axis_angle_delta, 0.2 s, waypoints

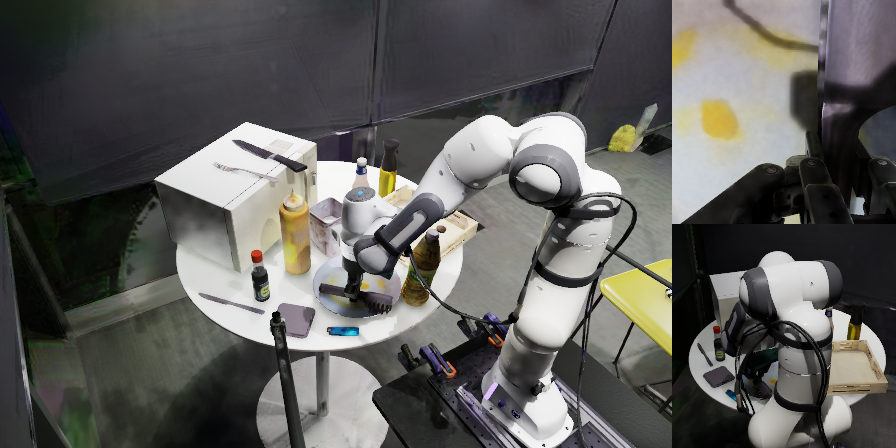R 397 220 38, 0 0 -100, -68 73 0, 19. Camera -372 732 1031, 67 -39 -63, -50 -86 0

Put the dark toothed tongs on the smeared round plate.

position: 0.5 0.2 0.1; rotation: 0.06 0.21 -0.98 0.4; gripper: 0.0
